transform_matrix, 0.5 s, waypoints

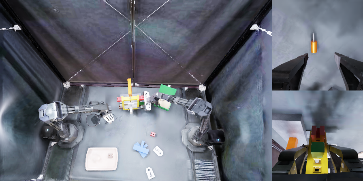R 227 -35 72, -5 64 -77, -99 -11 -2, 42. L 124 195 54, -3 12 -99, 77 64 6, 49. Camera -241 -32 1236, 45 1 -89, 2 -100 0
right matrix: 0.103 -0.993 -0.055 0.227 -0.759 -0.114 0.642 -0.035 -0.643 -0.025 -0.765 0.072; gripper: 0.042
left matrix: -0.641 0.767 -0.028 0.124 0.759 0.640 0.121 0.195 0.110 0.056 -0.992 0.054; gripper: 0.049

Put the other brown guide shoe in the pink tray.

right matrix: 0.103 -0.993 -0.055 0.227 -0.759 -0.115 0.641 -0.035 -0.643 -0.024 -0.765 0.072; gripper: 0.000
left matrix: -0.306 0.791 0.529 0.169 0.896 0.427 -0.121 0.176 -0.322 0.437 -0.840 0.054; gripper: 0.050
